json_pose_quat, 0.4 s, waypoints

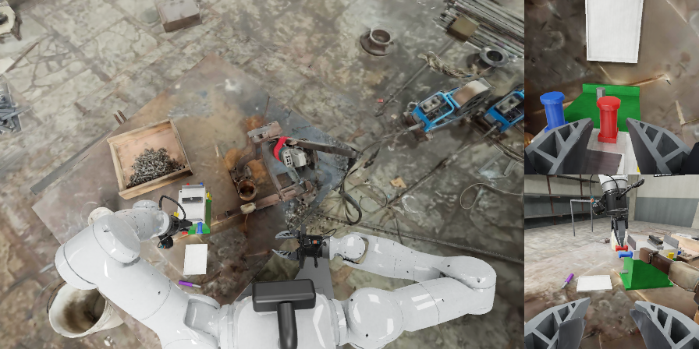R 232 -20 200, 16 96 -25, 99 -16 0, 42. L 321 333 148, 12 -17 -98, 0 98 -17, 30. Camera 51 39 1213, 41 -2 -91, -5 -100 -1
{"right": {"position": [0.232, -0.020, 0.200], "rotation": [0.398, -0.601, -0.511, -0.468], "gripper": 0.042}, "left": {"position": [0.321, 0.333, 0.148], "rotation": [0.060, -0.004, 0.994, -0.087], "gripper": 0.030}}

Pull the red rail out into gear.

{"right": {"position": [0.232, -0.020, 0.201], "rotation": [0.398, -0.601, -0.512, -0.467]}, "left": {"position": [0.322, 0.330, 0.132], "rotation": [0.060, -0.008, 0.994, -0.087]}}
